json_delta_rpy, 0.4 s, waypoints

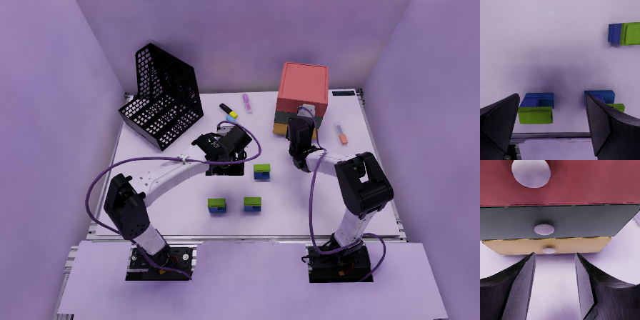R 467 -208 114, 93 -23 -29, -23 -97 1, 43. L 259 76 148, 48 0 -87, -2 -100 -1, 74. Camera -185 8 952, 52 2 -86, 0 -100 -2

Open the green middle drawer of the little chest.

{"right": {"position": {"x": 21.2, "y": 4.4, "z": 10.0}, "rotation": {"roll": 0.4, "pitch": -0.6, "yaw": 1.8}}, "left": {"grip": 0.90}}
